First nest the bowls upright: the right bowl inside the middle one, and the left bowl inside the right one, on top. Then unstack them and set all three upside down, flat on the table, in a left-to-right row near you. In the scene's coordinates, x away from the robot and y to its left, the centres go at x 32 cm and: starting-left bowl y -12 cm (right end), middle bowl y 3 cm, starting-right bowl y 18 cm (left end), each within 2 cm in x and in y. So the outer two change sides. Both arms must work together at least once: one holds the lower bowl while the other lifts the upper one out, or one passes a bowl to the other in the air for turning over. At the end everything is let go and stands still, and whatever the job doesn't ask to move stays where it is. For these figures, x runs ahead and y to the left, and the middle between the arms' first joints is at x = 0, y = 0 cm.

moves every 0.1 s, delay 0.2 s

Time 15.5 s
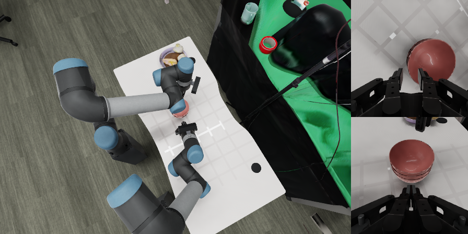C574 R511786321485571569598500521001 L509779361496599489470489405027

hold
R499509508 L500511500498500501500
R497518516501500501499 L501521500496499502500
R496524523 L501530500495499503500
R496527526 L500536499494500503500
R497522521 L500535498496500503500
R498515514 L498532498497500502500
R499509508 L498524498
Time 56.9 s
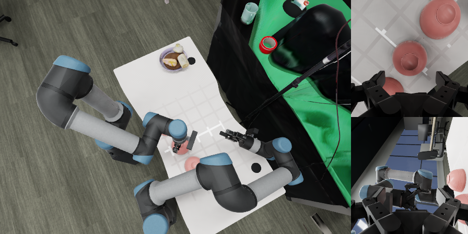C574 R561764303409483538486598510085 L506776293505600497464499407085

L501491500
L501493500
L501495500
L501495500
L501497500
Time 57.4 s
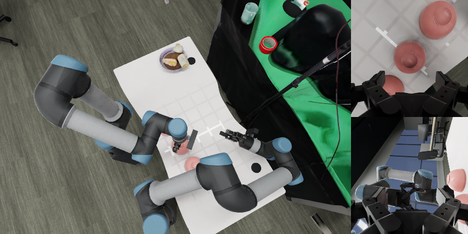C574 R561764303409483538486598510085 L506773293505600497464499407085

hold
hold
hold
hold
hold
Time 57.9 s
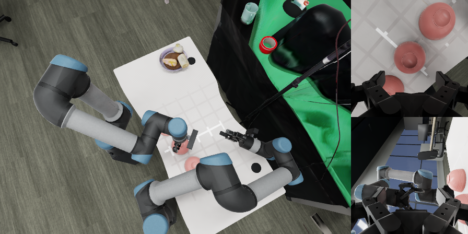C574 R561764303409483538486598510085 L506772293505600497464499407085

hold
hold
hold
hold
hold
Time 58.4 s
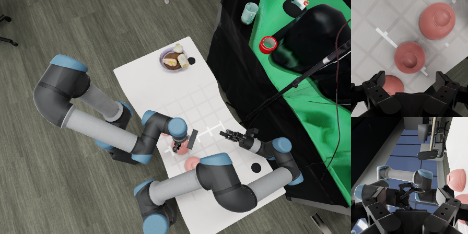C574 R561764303409483538486598510085 L506772293505600497464499407085

hold
hold
hold
hold
hold
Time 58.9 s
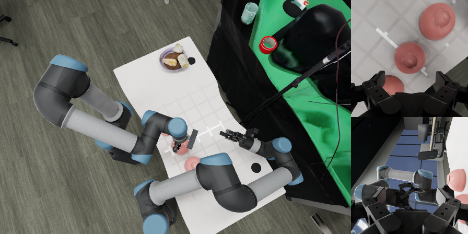C574 R561764303409483538486598510085 L506772293505600497464499407085

done
